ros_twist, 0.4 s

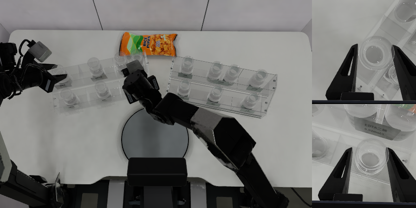R 376 87 83, 68 41 -61, 51 -86 -1, 46. L 376 320 143, 56 -44 -70, -62 -78 0, 46. Camera 0 -1 865, 36 2 -93, 3 -100 -1

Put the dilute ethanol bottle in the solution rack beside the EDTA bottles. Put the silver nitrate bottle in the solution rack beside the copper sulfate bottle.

right_twist: {linear: {x: -0.035, y: -0.020, z: 0.048}, angular: {x: 0.00, y: 0.00, z: 0.00}}
right_gripper: {position: 0.045}
left_twist: {linear: {x: -0.030, y: 0.024, z: 0.050}, angular: {x: 0.00, y: -0.01, z: 0.00}}
left_gripper: {position: 0.045}
